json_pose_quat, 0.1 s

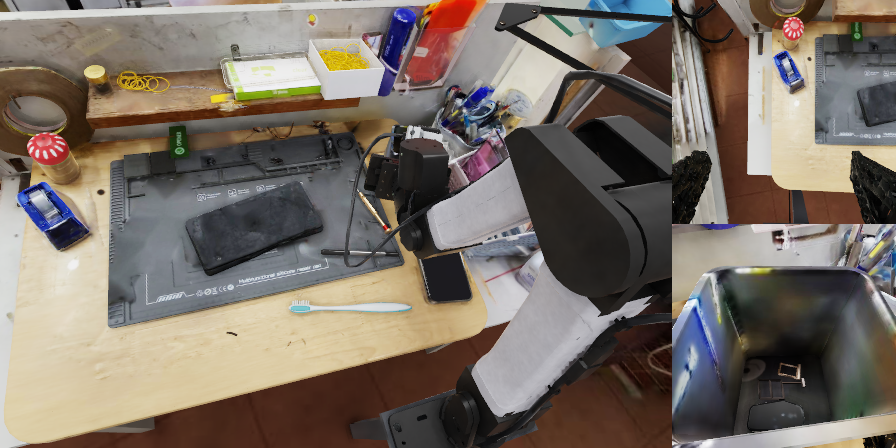R 419 -309 37, 80 -35 -49, -40 -92 1, 94. L 274 285 327, 50 2 -87, -1 -100 -2, 94. Camera 53 2 565, 45 -25 -86, -27 -95 13
{"right": {"position": [0.419, -0.309, 0.037], "rotation": [0.106, 0.846, -0.173, 0.493], "gripper": 0.094}, "left": {"position": [0.274, 0.285, 0.327], "rotation": [0.010, -0.966, 0.006, -0.258], "gripper": 0.094}}

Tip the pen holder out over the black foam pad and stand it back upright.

{"right": {"position": [0.424, -0.310, 0.040], "rotation": [0.103, 0.845, -0.167, 0.497]}}
